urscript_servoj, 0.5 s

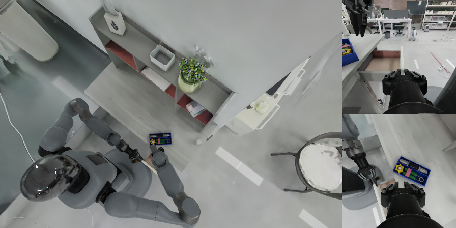R joints 14 30 -92 120 61 -41 2, 330 -159 61, 18 28 -94, 92 -38 6, 20. L joints 27 -57 86 -87 -35 -12 -1, 190 -122 -68, 1 -87 -50, -100 -1 0, 14. Camera 288 -314 1611, 20 15 -97, 62 -79 0
servoj([0.2438, 0.5281, -1.6015, 2.0953, 1.0620, -0.7191, 0.0392]) # right
rq_move(205) # right
servoj([0.4709, -0.9931, 1.5090, -1.5257, -0.6177, -0.2157, -0.0239]) # left
rq_move(220) # left

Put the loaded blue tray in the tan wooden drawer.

servoj([0.5368, 0.8811, -1.7990, 1.7960, 0.6118, -0.3797, -0.6423]) # right
rq_move(206) # right
servoj([0.4754, -0.9917, 1.5135, -1.5257, -0.6165, -0.2264, -0.0155]) # left
rq_move(255) # left
